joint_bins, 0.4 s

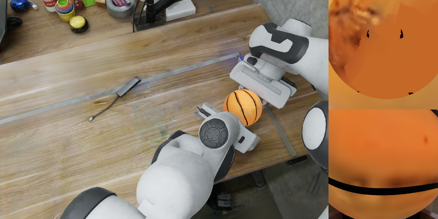R joints -33 30 9 -107 17 102 -110, 493 -406 153, -34 53 -78, 84 54 1, 53. L joints -47 37 -7 -112 -10 184 61, 436 -318 150, 31 -49 -81, -84 -54 0, 54. Camera 148 8 1014, 42 -14 -90, -31 -95 0

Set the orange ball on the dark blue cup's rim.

128 131 128 129 128 130 127 179 129 130 127 127 128 131 128 182
